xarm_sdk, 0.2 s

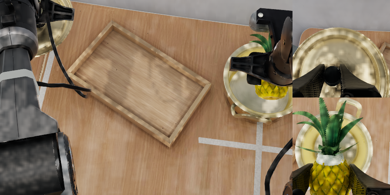R 359 -143 126, 24 0 -97, 4 -100 1, 53. L 397 301 182, 48 19 -86, 10 -98 -16, 23. Camera -53 22 911, 40 6 -92, 15 -99 0
right.set_servo_cartesian([358.6, -143.4, 126.3, 179.7, -14.0, 2.4])
right.set_gripper_position(453)
left.set_servo_cartesian([397.1, 301.5, 182.4, -169.7, -29.6, 0.7])
left.set_gripper_position(192)

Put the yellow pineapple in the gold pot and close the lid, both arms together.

right.set_servo_cartesian([362.5, -143.4, 110.0, 179.5, -10.8, 1.9])
right.set_gripper_position(403)
left.set_servo_cartesian([397.1, 301.4, 182.4, -169.6, -29.5, 0.7])
left.set_gripper_position(140)
